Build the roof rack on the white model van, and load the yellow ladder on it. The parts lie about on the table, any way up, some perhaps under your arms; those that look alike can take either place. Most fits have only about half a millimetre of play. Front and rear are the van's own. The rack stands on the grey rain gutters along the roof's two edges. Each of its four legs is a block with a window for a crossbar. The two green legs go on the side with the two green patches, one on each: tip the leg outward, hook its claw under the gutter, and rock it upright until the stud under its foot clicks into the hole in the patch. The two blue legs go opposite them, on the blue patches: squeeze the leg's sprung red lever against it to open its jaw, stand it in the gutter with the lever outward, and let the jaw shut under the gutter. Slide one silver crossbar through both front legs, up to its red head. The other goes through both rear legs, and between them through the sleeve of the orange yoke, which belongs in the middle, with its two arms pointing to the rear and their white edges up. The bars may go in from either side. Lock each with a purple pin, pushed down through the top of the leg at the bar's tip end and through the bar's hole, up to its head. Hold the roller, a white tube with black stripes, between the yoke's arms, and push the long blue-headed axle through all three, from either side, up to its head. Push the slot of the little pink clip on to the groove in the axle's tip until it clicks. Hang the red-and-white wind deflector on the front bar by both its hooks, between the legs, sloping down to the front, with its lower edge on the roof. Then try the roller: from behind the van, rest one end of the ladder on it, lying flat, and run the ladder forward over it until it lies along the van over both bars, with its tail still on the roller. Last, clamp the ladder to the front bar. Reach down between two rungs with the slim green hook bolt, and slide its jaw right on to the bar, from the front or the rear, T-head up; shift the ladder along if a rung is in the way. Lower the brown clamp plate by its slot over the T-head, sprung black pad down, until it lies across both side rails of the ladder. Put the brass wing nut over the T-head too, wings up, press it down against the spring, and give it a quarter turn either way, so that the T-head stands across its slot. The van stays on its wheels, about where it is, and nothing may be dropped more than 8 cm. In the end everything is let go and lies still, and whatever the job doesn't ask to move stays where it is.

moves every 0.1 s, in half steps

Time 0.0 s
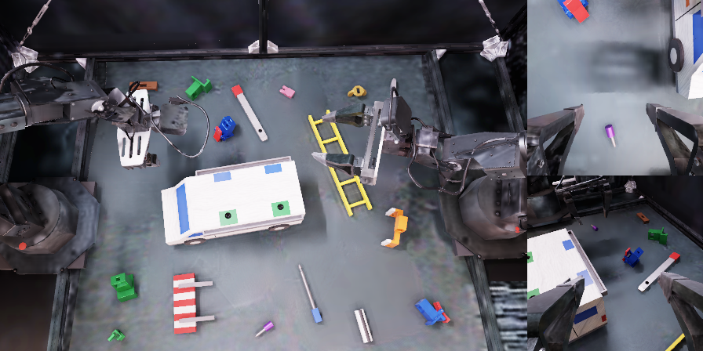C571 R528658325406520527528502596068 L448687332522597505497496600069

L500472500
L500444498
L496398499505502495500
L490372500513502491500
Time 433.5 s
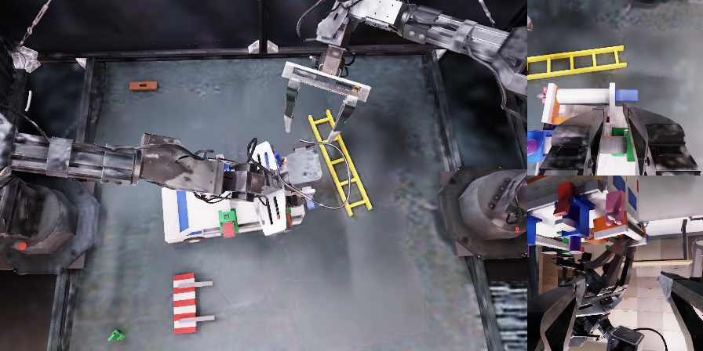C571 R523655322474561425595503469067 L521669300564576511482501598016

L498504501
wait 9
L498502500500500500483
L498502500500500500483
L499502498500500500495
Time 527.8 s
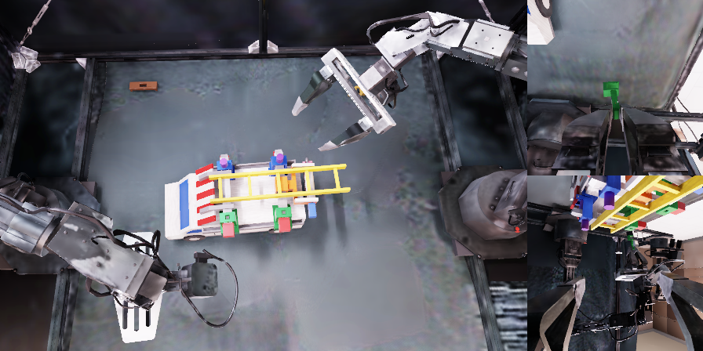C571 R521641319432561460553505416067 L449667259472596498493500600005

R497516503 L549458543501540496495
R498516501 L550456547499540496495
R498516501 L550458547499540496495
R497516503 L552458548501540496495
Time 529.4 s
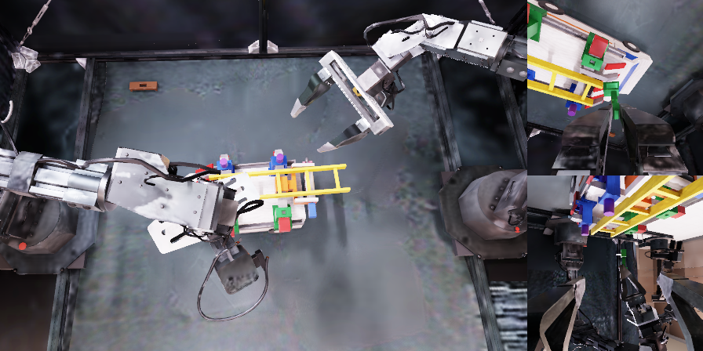C571 R521643319432562460553503415067 L479650290484596522587503549005

L547470551499540494495
L548470549499540494495
L548470549499540494495
L546474548501538494495
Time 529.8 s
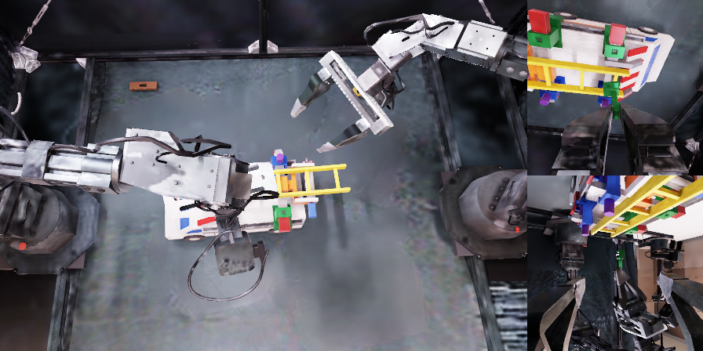C571 R521643319432562460553503415067 L487648298490596525597504523005

L533478535500524492495
L523494524500512492495
L517504514500508492495
L511512513501508496495
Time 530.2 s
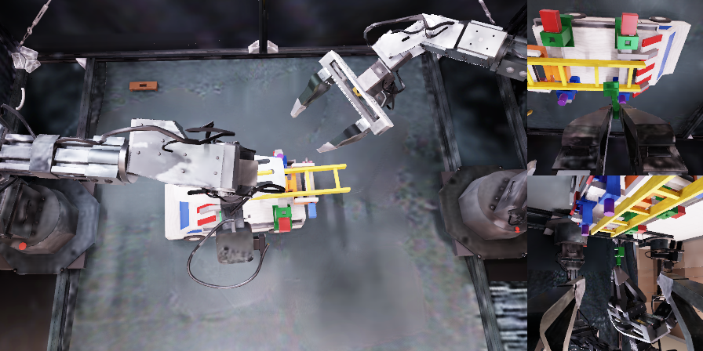C571 R521643319432562460553503415067 L490649301495597525599502513005

L507514512500506498495
L505510512
L504508509501502496495
L503504511
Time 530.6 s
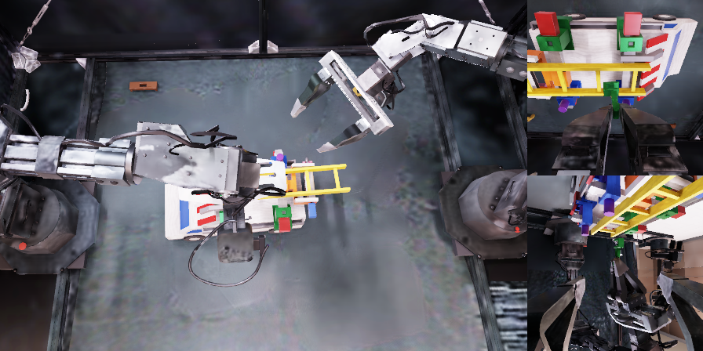C571 R521643319432562460553503415067 L491652302495597525599502510005

L503502511501502496495
L502500509
L502500509499502498495
L502496509
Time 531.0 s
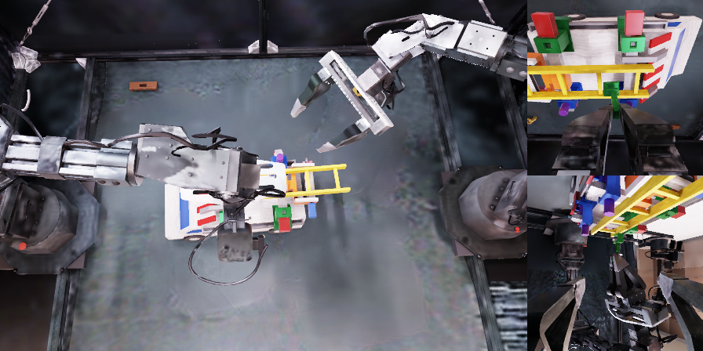C571 R521643319432562460553503415067 L492654302496597526600502508005

L502494509
L501490506
L499492504
L501492504
L501490504
L501490504
L501492502
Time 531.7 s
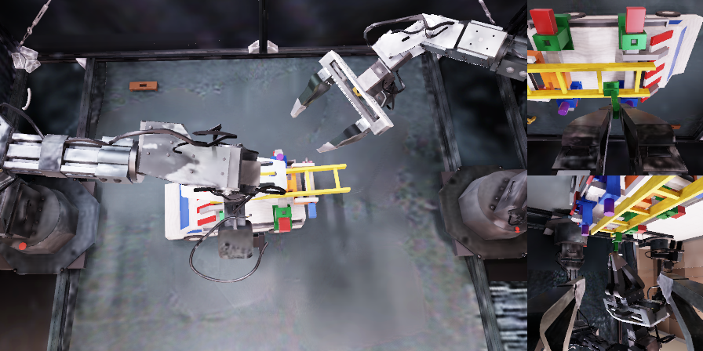C571 R521643319432562460553503415067 L492655303496597525600502508005

L501492502
L500492500
L500492500
L500492500
L500492500
L500494500
hold
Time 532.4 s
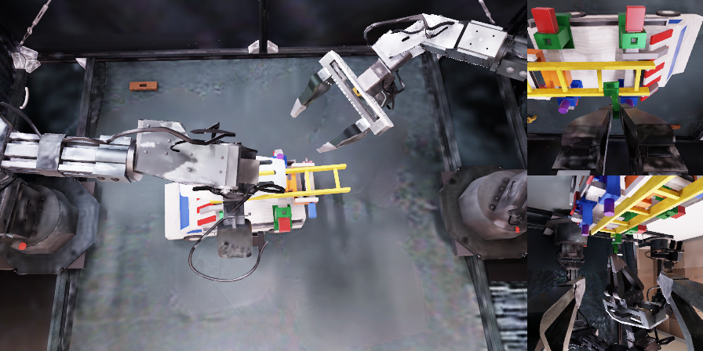C571 R521643319432562460553503415067 L492654303497597525600501508005

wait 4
L504502501502502500495
L505506505506502501495
L507510506505502503495
L507510504505502503495
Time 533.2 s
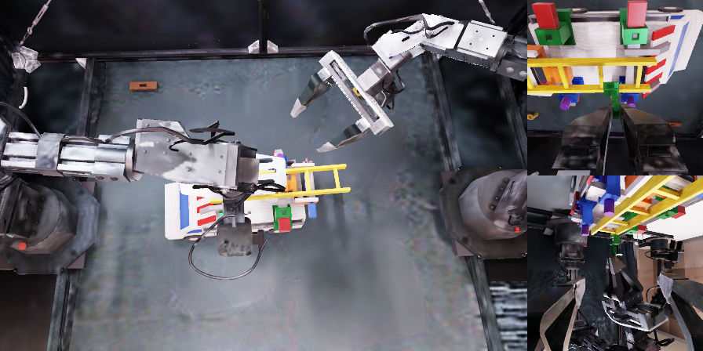C571 R521643319432562460553503415067 L492653304498596527600500508005

L506514499
L504514499
L503514497
L505514497
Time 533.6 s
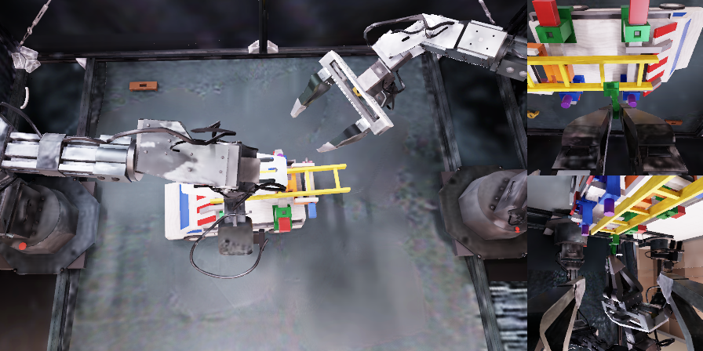C571 R521643319432562460553503415067 L492653305497596528600500508005

L503514497
L502512499
L501506496
L501502496
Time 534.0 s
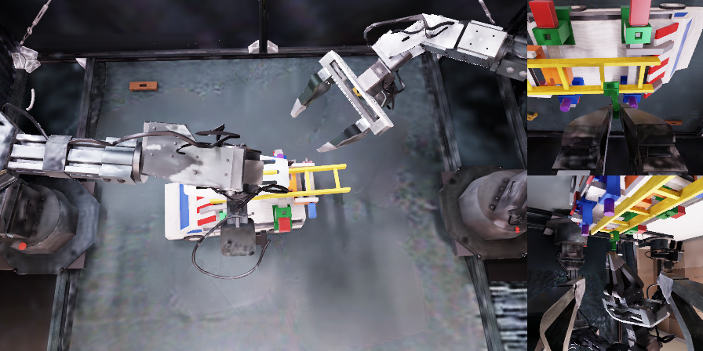C571 R521643319432562460553503415067 L493655305496596528600502508005

hold
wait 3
L500504500
L498508501
L498510501
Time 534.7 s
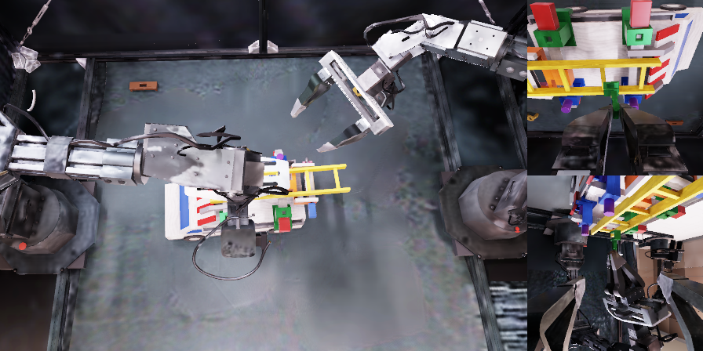C571 R521643319432562460553503415067 L493655304497596528600501507005

L496514501
L494518501
L494518501
L494518501
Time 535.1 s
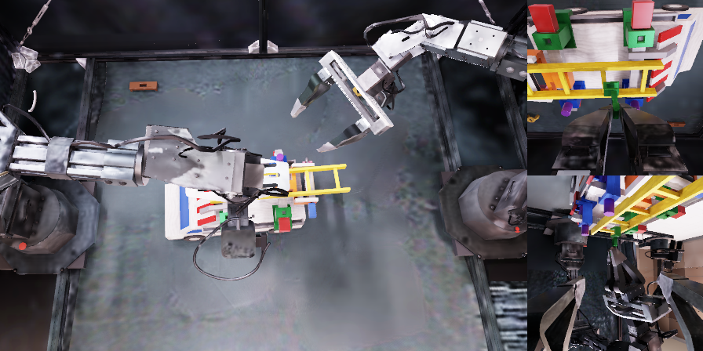C571 R521643319432562460553503415067 L493657304497596528600501507005

L494518501
L494520501
L494520501
L493520502
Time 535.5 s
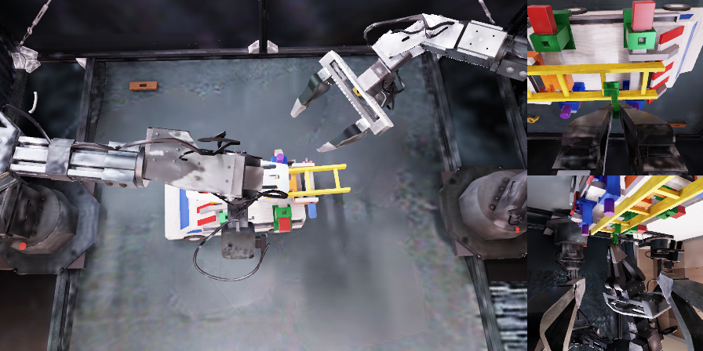C571 R521643319432562460553503415067 L493658304498596529600501506005

L500500500500500500495
hold
hold
hold
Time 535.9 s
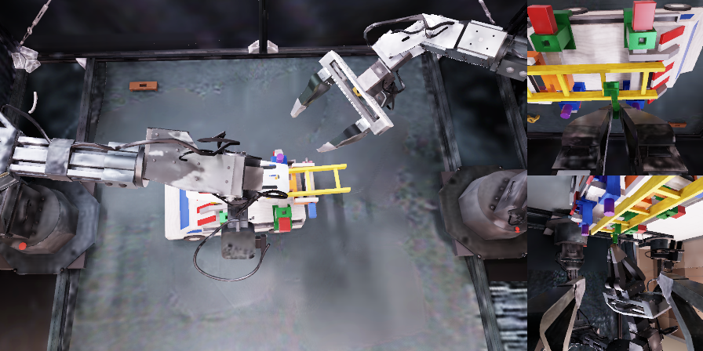C571 R521643319432562460553503415067 L493658304498596529600501506005

hold
L498490501500498500495
L493480504500494502495
L495482505
L498490501
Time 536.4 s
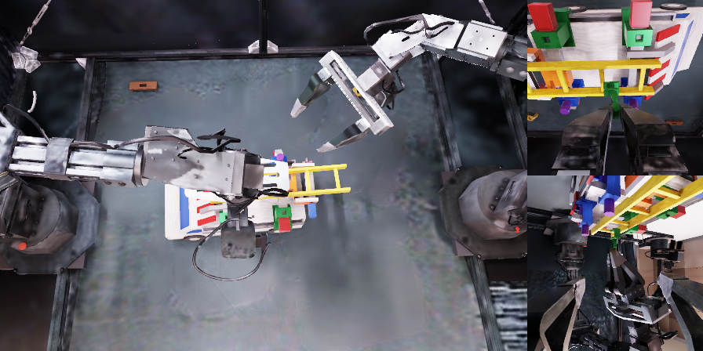C571 R521643319432562460553503415067 L493656304496596529600502507005

L499496504
L499496504
hold
hold
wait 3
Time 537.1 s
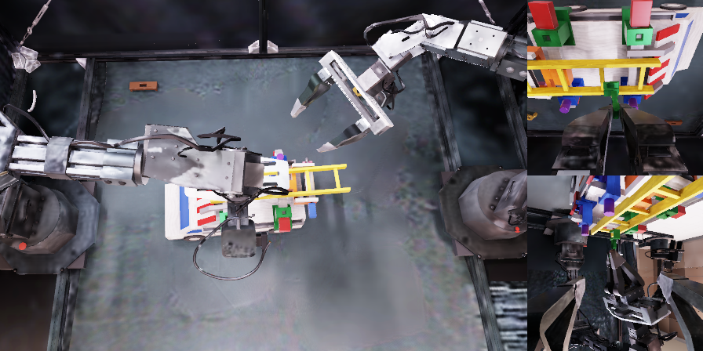C571 R521643319432562460553503415067 L493655305496596529600502508005

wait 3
L499502498500502500495
L499506498502502500495
L499510496
L499516498
L497518497
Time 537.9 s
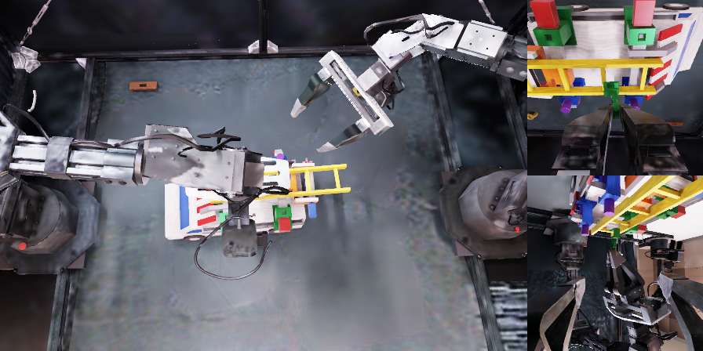C571 R521643319432562460553503415067 L493656305497596529600501508005

L495520497
L495520495
L495520495
L495520495
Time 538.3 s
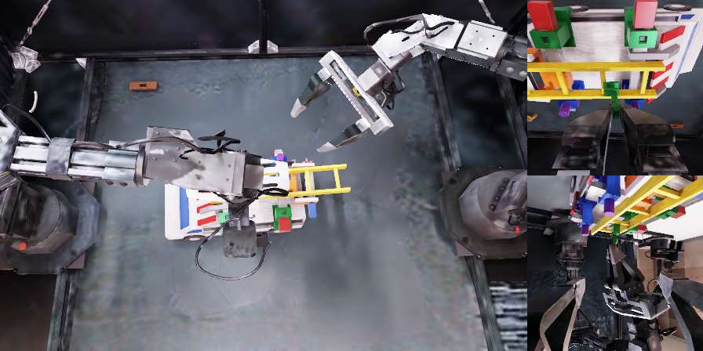C571 R521643319432562460553503415067 L493658305497596529600500508005

L495522497
L500500500500500500495
L500500500
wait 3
L498492500500502502495
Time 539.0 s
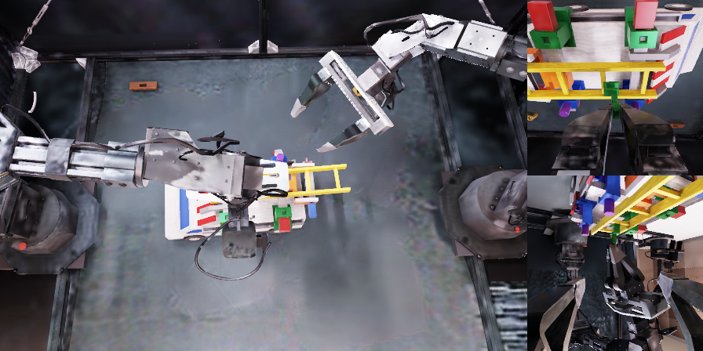C571 R521643319432562460553503415067 L493657305497596529600500508005

L497482497501502504495
L497486497
L499494498
hold
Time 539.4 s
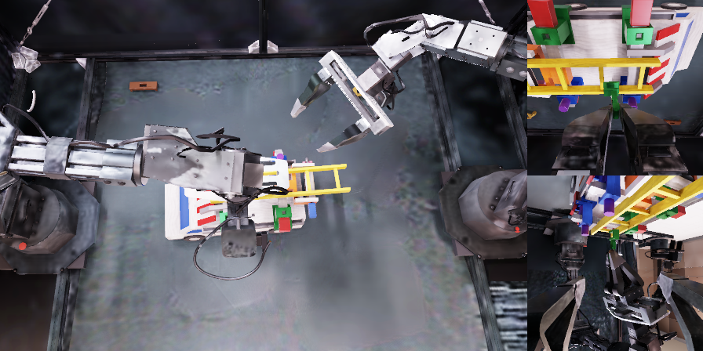C571 R521643319432562460553503415067 L493655305496595529600501509005

L501502496
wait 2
L500504498
L503508497498502500495
L503510497
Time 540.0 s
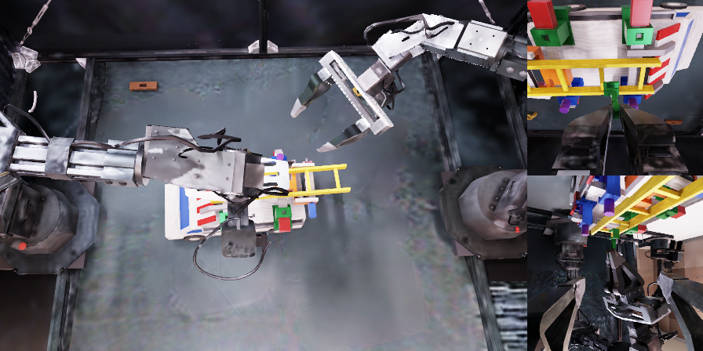C571 R521643319432562460553503415067 L493656305496596529600501508005

L500514498
L496518499
L494522499
L494520499
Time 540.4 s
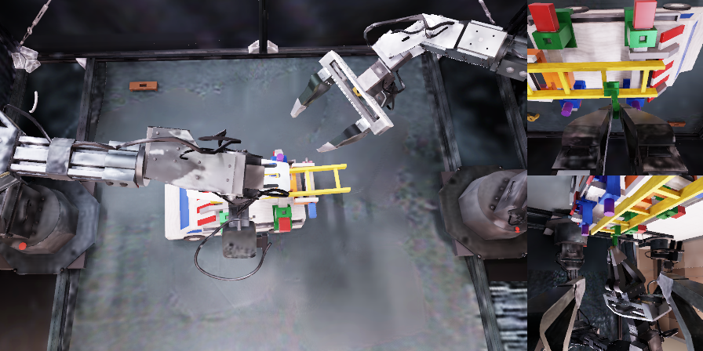C571 R521643319432562460553503415067 L494657305497596529600501507005

L494520499
L494520499
L494520499
L500500500500500500495
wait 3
L498494500
L493482502500498502495
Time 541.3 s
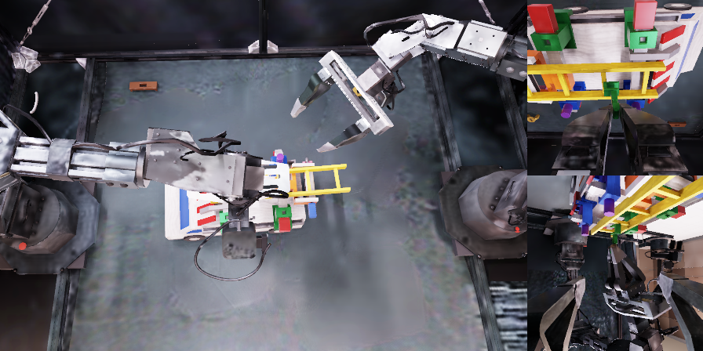C571 R521643319432562460553503415067 L493657305497596529600501507005

L494484501
L496490501
L498494501
hold
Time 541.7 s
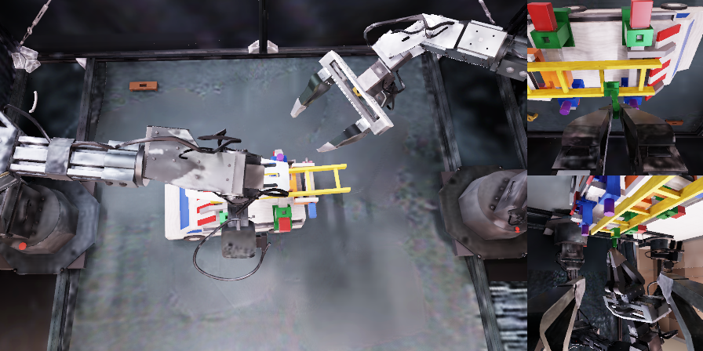C571 R521643319432562460553503415067 L493656304496596529600502507005

hold
L500494500
L500496500
L500496502
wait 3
L498500500502498500495
L498504500
L498508500
L498512500
L498518500
L496520501
L496520501
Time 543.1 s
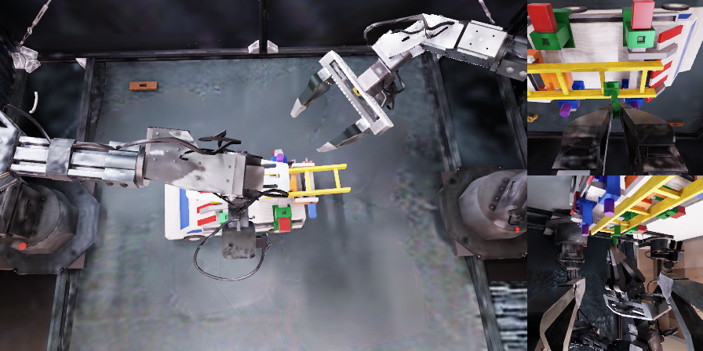C571 R521643319432562460553503415067 L493657304497596529600501507005

L496520499
L496520499
L496522499
L500500500500500500495
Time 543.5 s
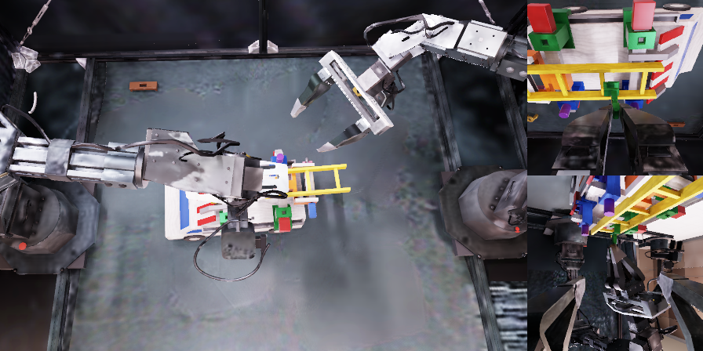C571 R521643319432562460553503415067 L493658304497595530600501507005

hold
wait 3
R491494504500490500500
R482484508500482502500
R471478518501472502500
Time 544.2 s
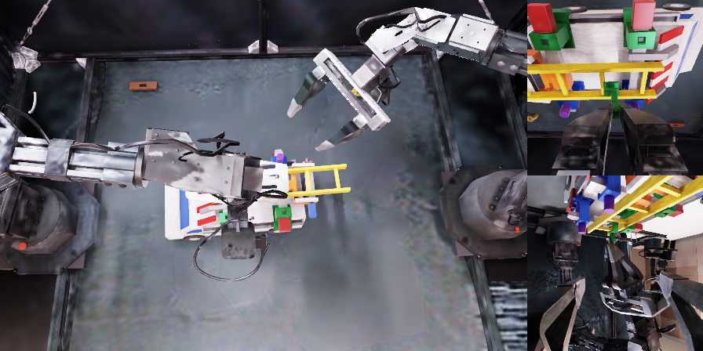C571 R519642319436561454559502419067 L493657304497595530600501507005

R464476522501466502500
R461484525502462500500
R461490523501460502500
R463502524501460502500
